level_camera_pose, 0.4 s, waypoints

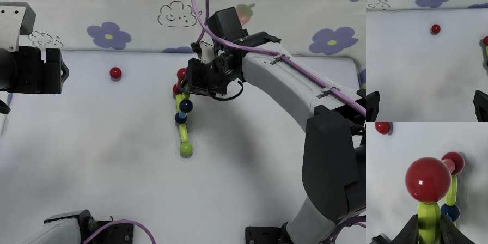R -6 606 306, -59 80 9, 81 59 5, 18. L -266 409 243, 3 88 47, 100 0 -6, 90. Camera 726, -3 94 34, 100 3 0
R498651327441580509581559505018 L434602311503588547600500494090

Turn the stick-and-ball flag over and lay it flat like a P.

R517662327456588516589545497004
